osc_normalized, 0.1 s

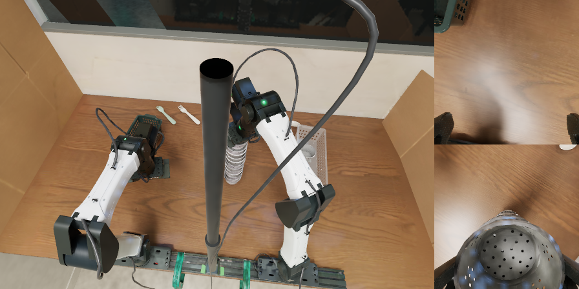R 346 -45 303, 30 17 -94, 51 -86 1, 74. L 239 244 177, 15 5 -99, 23 -97 -1, 92. Camera -112 -8 930, 56 4 -83, 9 -100 2

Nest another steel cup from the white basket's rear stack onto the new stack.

[0.002, 0.000, -0.019, -0.004, 0.007, 0.000, -0.52, 0.000, 0.000, 0.000, 0.000, 0.000, 0.000, -0.99]
